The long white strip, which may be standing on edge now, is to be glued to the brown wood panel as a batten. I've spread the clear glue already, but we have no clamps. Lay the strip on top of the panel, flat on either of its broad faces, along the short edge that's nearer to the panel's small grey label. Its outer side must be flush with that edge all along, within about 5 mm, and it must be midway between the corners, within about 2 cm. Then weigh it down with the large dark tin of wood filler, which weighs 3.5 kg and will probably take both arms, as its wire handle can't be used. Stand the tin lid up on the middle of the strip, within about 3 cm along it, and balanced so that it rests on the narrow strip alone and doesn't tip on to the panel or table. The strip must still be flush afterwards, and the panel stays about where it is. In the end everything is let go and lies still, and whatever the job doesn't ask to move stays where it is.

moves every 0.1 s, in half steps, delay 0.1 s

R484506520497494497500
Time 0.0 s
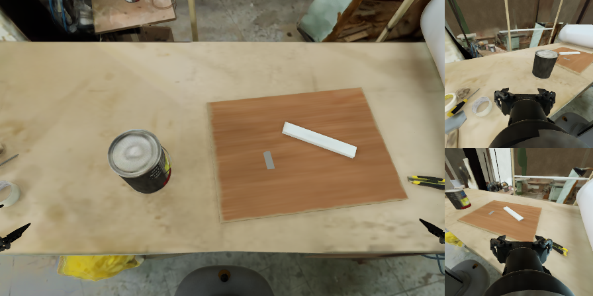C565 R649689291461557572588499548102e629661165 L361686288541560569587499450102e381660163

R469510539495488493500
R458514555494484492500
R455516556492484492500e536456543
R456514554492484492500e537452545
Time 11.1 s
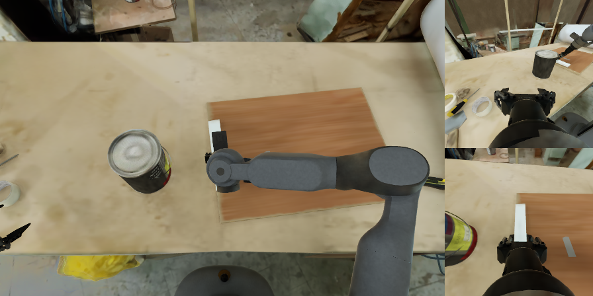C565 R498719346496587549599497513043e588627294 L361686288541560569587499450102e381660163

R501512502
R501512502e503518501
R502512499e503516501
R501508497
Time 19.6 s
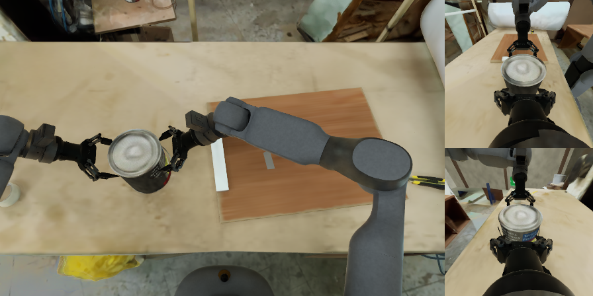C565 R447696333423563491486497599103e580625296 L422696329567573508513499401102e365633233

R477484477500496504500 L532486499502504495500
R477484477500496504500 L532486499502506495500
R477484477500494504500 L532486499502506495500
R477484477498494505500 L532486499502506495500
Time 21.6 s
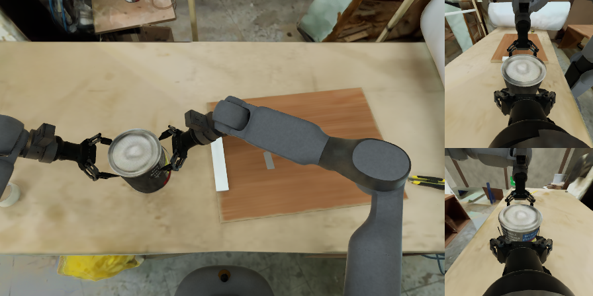C565 R447696334423563491486497599103e581627296 L422696329567574508513499401102e365632233

R452434468501492517500 L560444507509508490500
R451426467501492517500 L560436507509510490500
R453418466500492515500 L559428505508510488500e504482509
R453408466500492515500 L562420504508510488500
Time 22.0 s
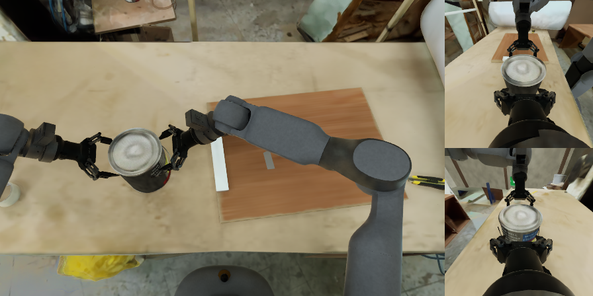C565 R448695334423563491486497599103e581627296 L422695330566574508514499401102e365632233

R453402466500492515500e497490499 L564414503508510488500
R462400466498492516500e504492498 L575412503506510489500
R467398468501492517500 L582410504506510489500
R482400473501490517500 L598408506508512488500
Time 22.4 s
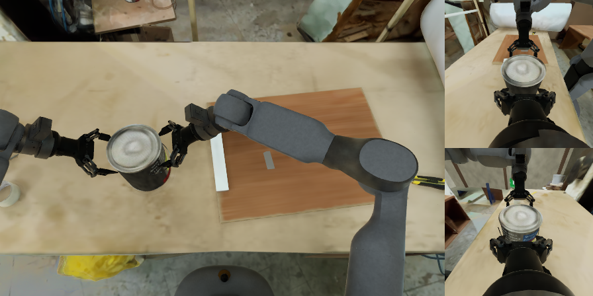C565 R449689335423564492487497599103e583625295 L424689330566574508515498401102e365630234

R492400475501490517500 L607408506510512487500
R504408479501490517500 L621414509510512487500
R510414478503492516500 L629420508508514488500
R490422472503490516500 L605430501508514488500
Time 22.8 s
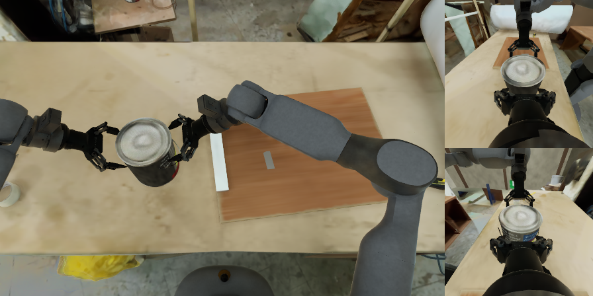C565 R458684337423564492487497599103e589622293 L433684333566575509515499401102e366628237

R490430472503490516500 L607434500508512488500e513472525
R502436473501488517500 L617438500507512486500e515470530
R497438473500490515500 L610440499505514487500
R495440474502490514500 L608442497506514489500
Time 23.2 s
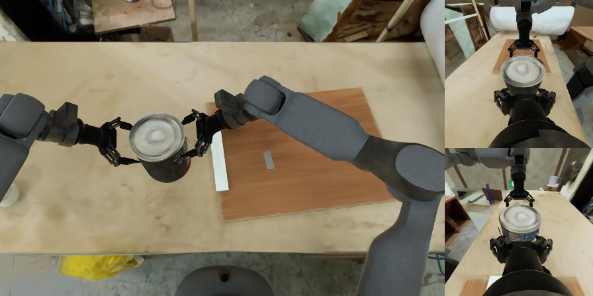C565 R468682340423563493488497599103e595622290 L442682335566574509514499401102e368625241

R504442474502488514500 L617442498507512486500
R497442473502488514500 L609442495507512486500
R495444472502488514500 L606444494505514487500
R503442477502488514500 L617440498505514487500
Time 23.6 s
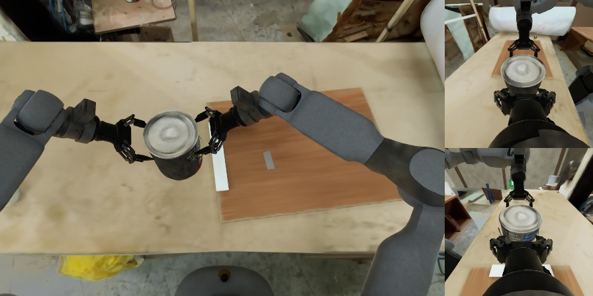C565 R477682342423563493488497599103e601621287 L451682337566574509514499401102e370623245

R496442476502488514500 L609440495505512487500
R492442477503488516500e514504492 L606438494508512488500
R501442478503490516500e519504490 L616438496507512486500
R495442478502490514500 L609438495507514486500
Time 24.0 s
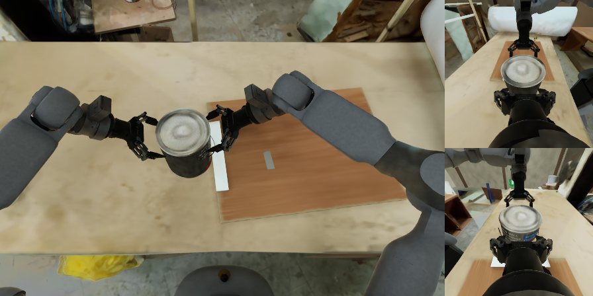C565 R487682344423563493488497599103e605622285 L461682340566575509514499401102e373621250

R491440478502490514500 L606436494507512486500
R501442482502488514500 L616436496507512486500
R496442480502488514500 L609436495507512486500
R490442482502490514500 L604436495507512486500
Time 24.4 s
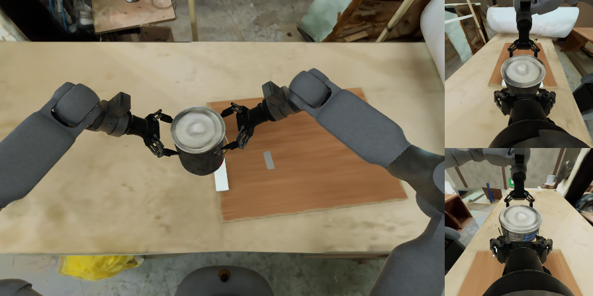C565 R497682346423563493489497599103e610623282 L471682342566574508513499401102e376619256

R497444482502490514500 L611436494507512486500
R504448485504490514500 L619440495507512486500
R494450485504490514500 L611440494506512484500
R475456482502488514500 L594444490506512484500
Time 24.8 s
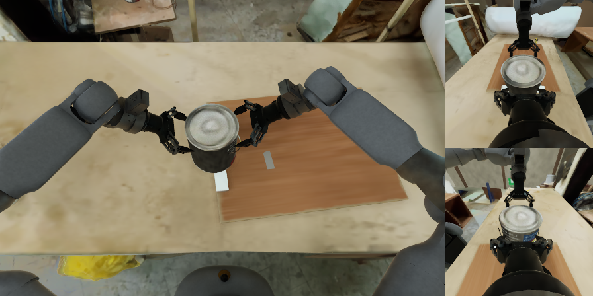C565 R506682348423564494489497599103e613623279 L481683344566575508513500401102e380618262

R468460481503488516500 L587448489504512485500
R456462478503488516500 L576450485505512487500
R450464474502488514500 L571452483506512484500
R445462473502488514500 L566450481506512484500
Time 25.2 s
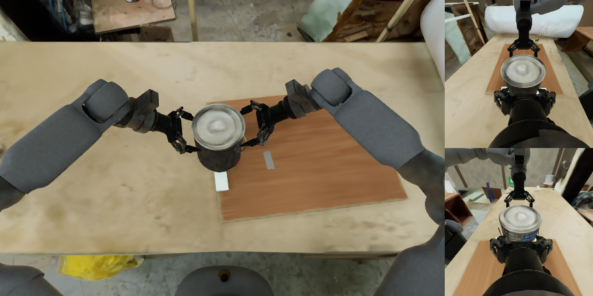C565 R510684349423563494489497599103e614625279 L485685346566575508513500401102e383618265

R443462472504488514500 L566450481506512484500e510486509
R443462472504490514500 L563448480506512484500e512482508
R444464470501490513500 L562452478505512487500
R448470470500490511500 L559458475502512488500
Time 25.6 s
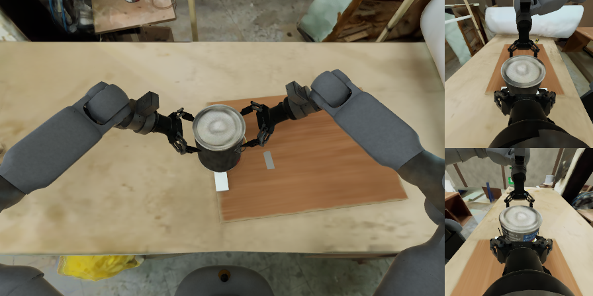C565 R511686350422563494489496599103e615625279 L485686346567574509513500401102e383618265

R453474470499490509500 L554462475502510488500
R455476471499490509500 L550464474502510490500
R460480472499490509500 L547468473501510491500
R462484473499490507500 L543472473501510491500
R464488472498490505500 L540476472501510491500
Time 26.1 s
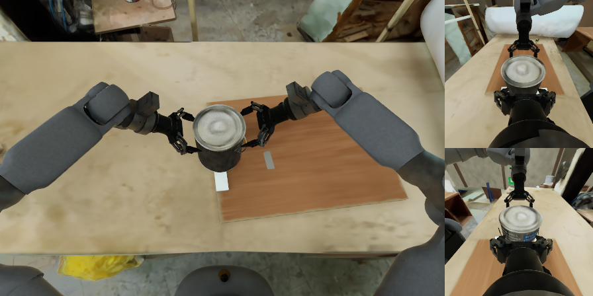C565 R511686350422562494489496599103e615625278 L485686346567574509513500401102e383617265

R464488472496492506500 L540478472499510492500
R464490472496492506500 L541480474499510492500
R464490472498492505500 L541480474499510494500
R462490473498492505500 L541480474499510494500
R461490471496492506500 L543480473499510492500
R461490471496492506500 L545480474499510492500
R462490473498492505500 L544478475499510494500
R462490473498492505500 L544478475499510494500
R461490471496492506500 L544480475499510492500
R461490471496492506500 L544480475499510492500
R461490471498492505500 L544478475499510492500
R461490471498492505500 L544478475499510494500
R461490471496492506500 L544478475499510494500
R461490471496492506500 L544480475499510492500
R500500500500500500500 L543480473499510492500
L544478475499510494500
R496498495 L543480473499510494500
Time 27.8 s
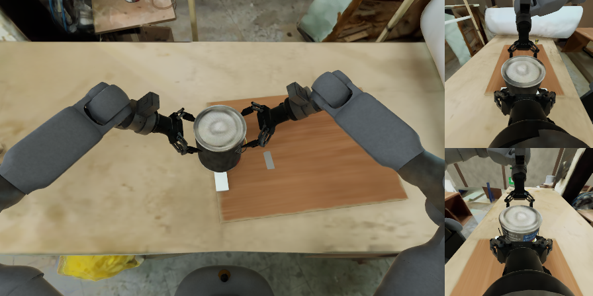C565 R512686349422563494489496599103e615625278 L486686346567573509513500401102e383617265

R491496495 L537482474499510494500
R491494495 L534484472499510494500
R493494494 L534484472499510494500
R493494494 L534484472498508494500
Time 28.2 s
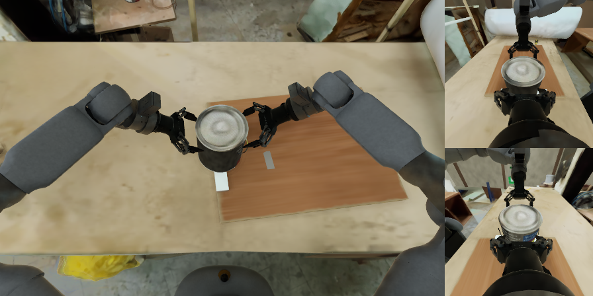C565 R513687349422563494489496599103e615625278 L487686346568573509512501401102e383617265

R493494494 L534484472498508494500
R495494493 L532484473498508494500
R495494493 L531484471498510494500
R495492493 L529486472498510496500
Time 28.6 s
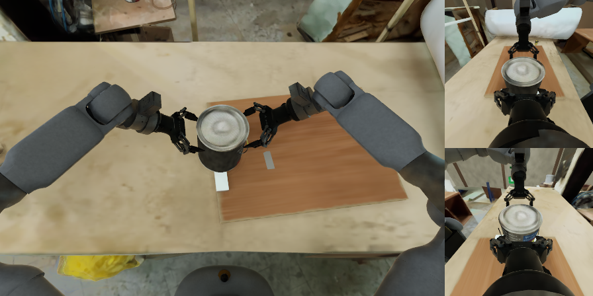C565 R513687349422563494489496599103e616625278 L488685346568573509512501401102e383617265

R493492494 L528486473498508496500
R491492495 L528486473498508496500
R491492495 L528488473498508496500
R491492495 L526488474498508494500
R491492495 L526486474498508494500
R491492495 L519490479498508496500
R491492495 L513494484499506498500
R494494496 L507498486
R494494496 L501500487499504498500
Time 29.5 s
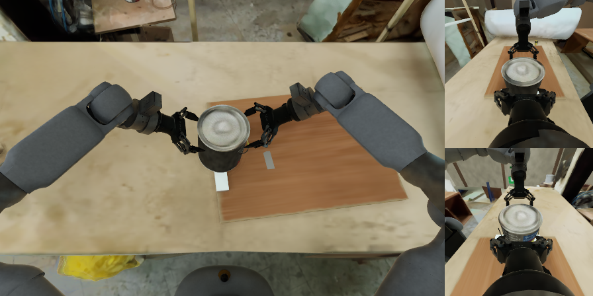C565 R514687349422563494489496599103e616625278 L488685346568573509512501401102e384617265

R494494496 L500502489
R497496497 L498504490
R499498498 L493506490
R499500498500500500500 L493506490498500501500
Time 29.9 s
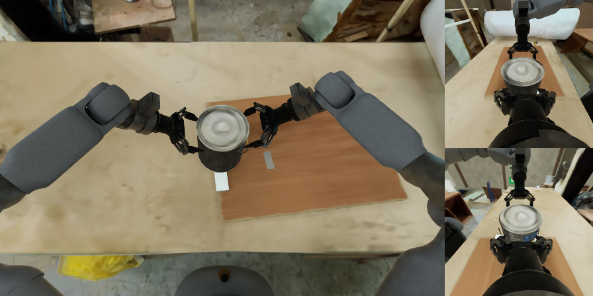C565 R513686349422562494488496599103e616625278 L487685345569572508511501401102e383618265

R503502501 L492504491
R505504502 L492502491
R505504502 L494502492
R505504502 L497502493
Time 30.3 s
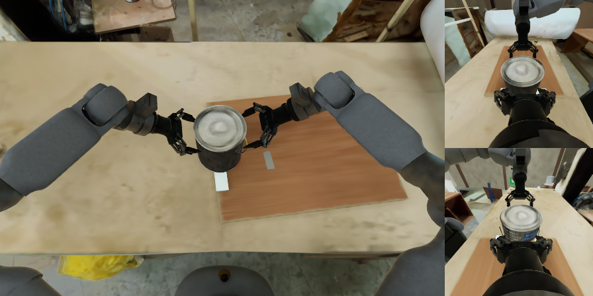C565 R513686349422562493488496599103e616625278 L485686345568572508511501401102e382618264

R505504502 L499502494
R505504502 L499502494
R505504502 L499502494
R503502503 L500502496
L500502496
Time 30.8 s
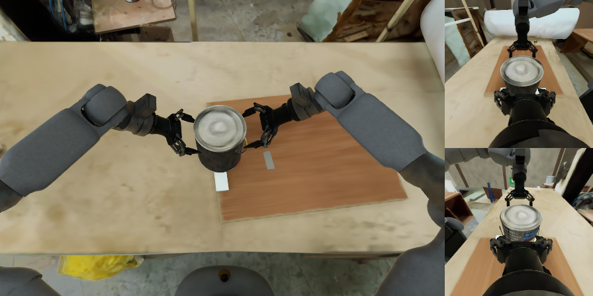C565 R513686349422562493488496599103e616626278 L485686344568572508511501401102e382618263

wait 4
R514500503 L488500497
R526500504 L476500495
R542492506 L462492497
R544486507 L455484502
R541484509 L459480505
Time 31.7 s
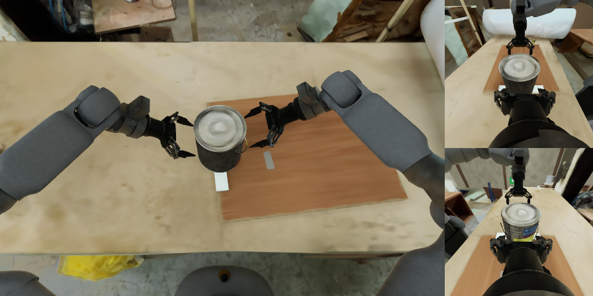C565 R519686350422562493488496599103e617626276 L480686342569573506510499400102e380618261

R525488507 L473488507
R531478506 L466478506
R542466506 L451466503
R533472510 L463472509
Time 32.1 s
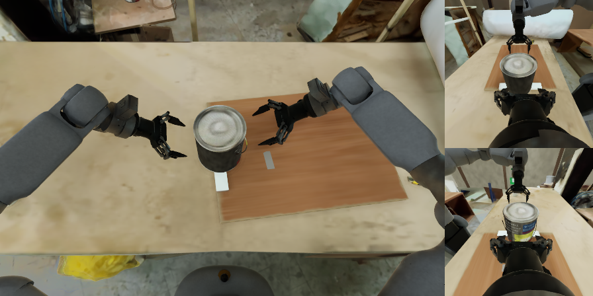C565 R525683350422562493488496599103e618625275 L474682340569573506509499400102e377618257

R511488506 L483490512
R499496498 L495500509
R499496498 L497498508
R499496498 L497498508
L497498508
L498498505
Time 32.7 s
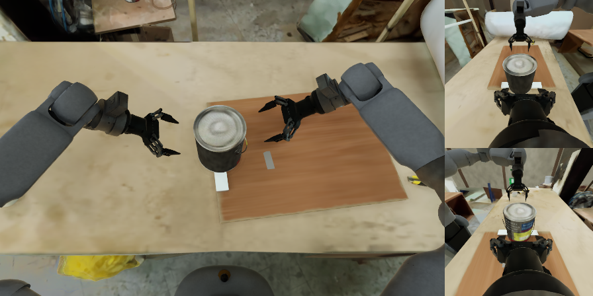C565 R529681351422562494489496599103e619624274 L471680341569572507510500401102e376618255

hold
hold
hold
hold
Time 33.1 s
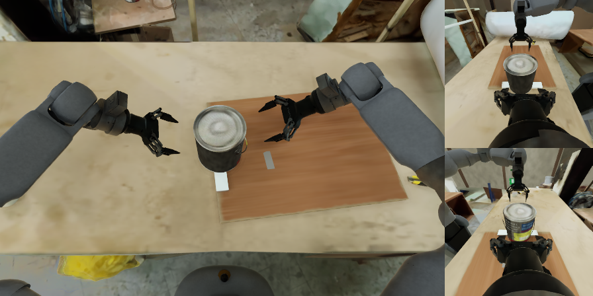C565 R529680351422562494489496599103e619624274 L470680341569572508511500401102e376618255

hold
hold
hold
hold
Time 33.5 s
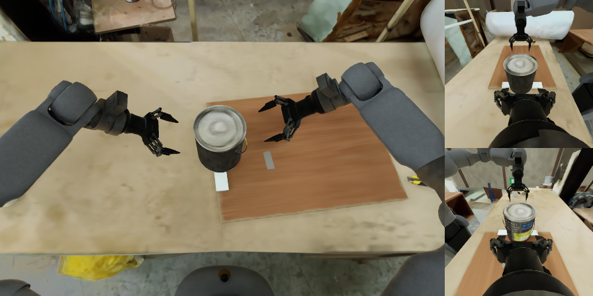C565 R529680351422562494489496599103e619624274 L470680341569572508511500401102e376618255

hold
hold
hold
hold
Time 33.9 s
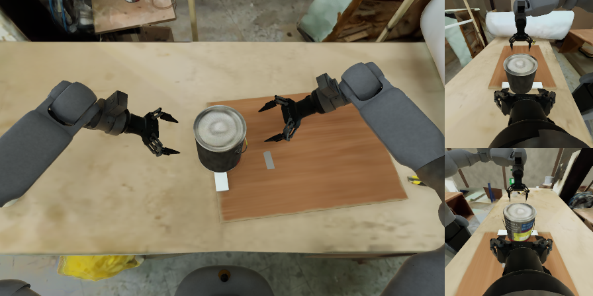C565 R529680351422562494489496599103e619624274 L470680341569572508511500401102e376618255

done
